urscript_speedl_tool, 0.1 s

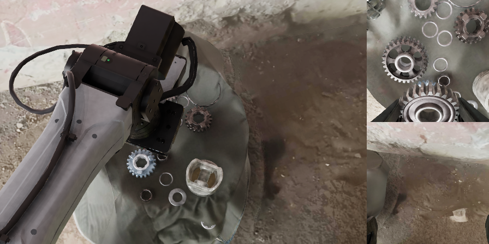R 329 460 312, -16 87 47, 94 -1 33, 98. L -52 678 204, 6 99 11, 94 -2 -34, 49. Camera 764, 0 95 30, 100 0 0

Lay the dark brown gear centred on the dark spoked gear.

speedl(in_tool([0.000, 0.000, 0.000, 0.00, 0.00, 0.00]), a=5) # right
rq_move(0) # right
speedl(in_tool([0.055, -0.048, 0.078, 0.00, -0.13, 0.01]), a=5) # left
rq_move(157) # left
